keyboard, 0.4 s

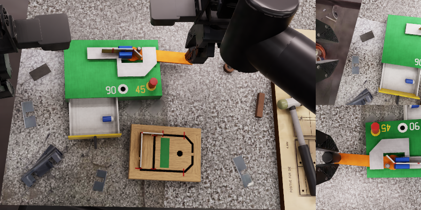R 217 778 316, 0 100 0, -4 0 100, 23. L -157 739 219, 0 100 0, 21 0 -98, 33. Camera 866, 17 96 24, 98 -18 0

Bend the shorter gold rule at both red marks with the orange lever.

R> w13 x14
